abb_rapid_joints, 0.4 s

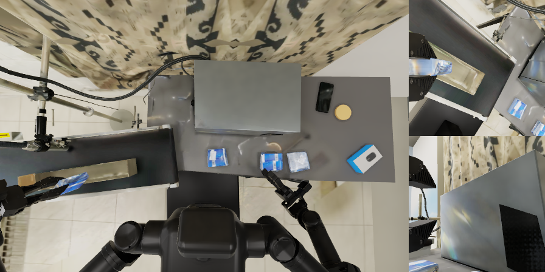R joints 84 -44 -30 -112 -111 30 70, 172 -313 168, 73 66 17, 9 16 -98, 50. L joints 117 41 112 -102 54 3 -92, 156 546 348, 20 -48 -86, -81 -57 13, 22. Camera 303 4 1089, 5 -1 -100, 0 -100 1
T_ROB_R: MoveAbsJ [83.8,-43.6,-30.0,-112.2,-111.5,29.6,70.0], vmax, fine, tool0;
T_ROB_R: g_MoveTo 50.4;
T_ROB_L: MoveAbsJ [117.4,40.8,112.1,-101.6,53.9,3.2,-91.7], vmax, fine, tool0;
T_ROB_L: g_MoveTo 21.7;

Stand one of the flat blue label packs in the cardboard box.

T_ROB_R: g_MoveTo 51.4;
T_ROB_L: MoveAbsJ [123.8,50.1,116.3,-80.6,35.5,-22.9,-93.9], vmax, fine, tool0;
T_ROB_L: g_MoveTo 0.0;
